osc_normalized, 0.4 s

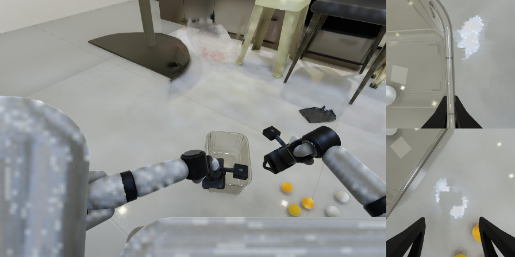R 455 -229 155, 33 18 -93, 49 -87 0, 59. L 391 -38 118, 4 -35 -94, -98 15 -10, 7. Base. Camera 63 58 744, 69 0 -72, 0 -100 0

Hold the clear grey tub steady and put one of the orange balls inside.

[-0.148, -0.286, -0.157, -0.029, 0.024, -0.238, -0.34, 0.000, 0.000, 0.000, 0.000, 0.000, 0.000, 0.95, 0.000, 0.000, 0.000]
